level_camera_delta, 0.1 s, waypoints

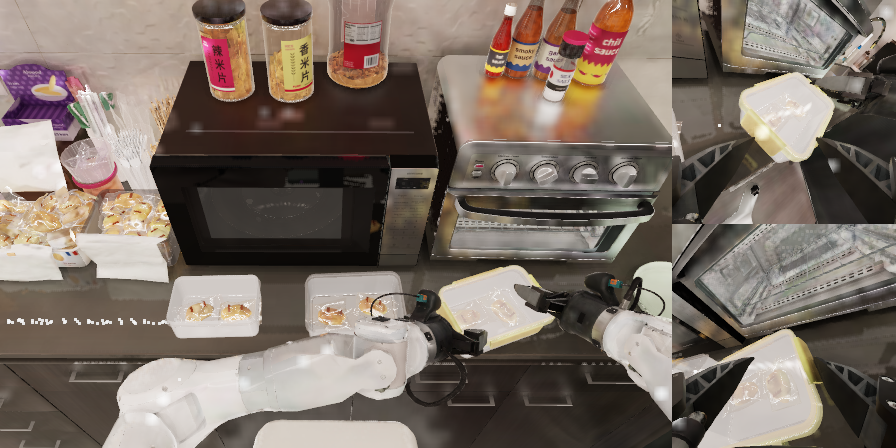R 394 767 507, -37 51 78, 88 45 12, 75. L 235 766 424, 64 58 51, 77 -43 -48, 76. Camera 854, 1 75 66, 100 -1 0

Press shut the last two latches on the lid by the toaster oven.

R489504497500499500501 L511505502500500500500
